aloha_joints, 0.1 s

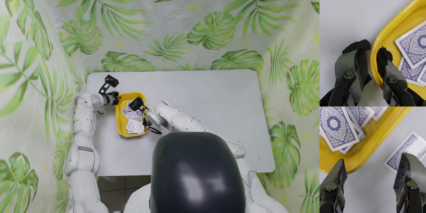R joints -28 -91 20 -61 -41 12 69, 475 100 85, 24 26 -94, 71 -70 -1, 64. L joints 34 -71 -65 -30 61 -41 -36, 616 271 52, 46 -43 -78, -56 -82 11, 8. Camera 55 43 1251, 39 0 -92, -2 -100 -1
[0.602, -1.234, -1.131, -0.531, 1.068, -0.712, -0.633, 0.07, -0.482, -1.594, 0.341, -1.056, -0.720, 0.211, 1.203, 0.53]

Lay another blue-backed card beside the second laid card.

[0.602, -1.234, -1.131, -0.531, 1.068, -0.712, -0.633, 0.00, -0.457, -1.683, 0.320, -0.959, -0.713, 0.109, 1.177, 0.53]
